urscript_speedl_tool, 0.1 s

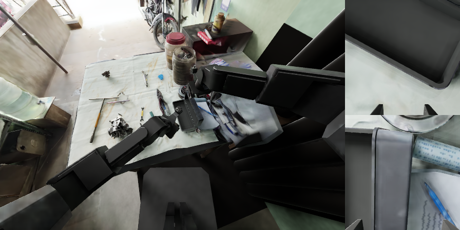R 116 454 378, -13 98 15, 95 7 31, 56. L 7 525 234, 42 83 38, 69 -2 -73, 28. Base. Camera 578, -1 87 50, 100 1 0

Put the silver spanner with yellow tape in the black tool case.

speedl(in_tool([-0.064, 0.095, -0.096, 0.08, 0.45, -0.60]), a=5) # right
rq_move(108) # right
speedl(in_tool([-0.048, -0.109, -0.037, 0.26, -0.40, -0.49]), a=5) # left
rq_move(158) # left
set_base([0.000, 0.000, 0.00])
